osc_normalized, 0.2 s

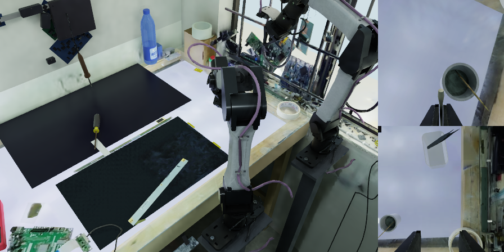R 315 -260 301, 47 0 -89, 0 -100 0, 27. L 294 -89 112, 12 -61 -79, -92 -37 15, 3. Camera -308 659 870, 56 -49 -67, -66 -75 0

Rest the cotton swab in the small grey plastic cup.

[0.000, 0.000, 0.000, 0.000, 0.000, 0.000, 0.39, 0.004, -0.028, 0.001, 0.000, 0.000, 0.000, 1.00]
